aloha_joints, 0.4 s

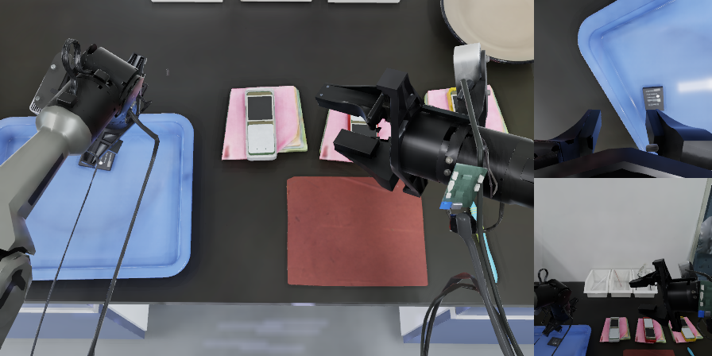R joints 16 67 -63 59 48 25, 271 -71 346, 48 79 -37, 22 30 93, 57. L joints -19 108 -80 19 58 -97, 401 223 107, 28 22 -93, -90 38 -19, 48. Camera 5 -2 854, 38 1 -93, 0 -100 -1
[-0.329, 1.879, -1.400, 0.336, 1.008, -1.690, 0.57, 0.284, 1.175, -1.096, 1.037, 0.831, 0.437, 0.68]

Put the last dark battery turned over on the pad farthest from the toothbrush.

[-0.281, 1.898, -1.314, 0.394, 0.994, -1.858, 0.57, 0.243, 1.146, -1.088, 1.312, 0.877, 0.413, 0.67]
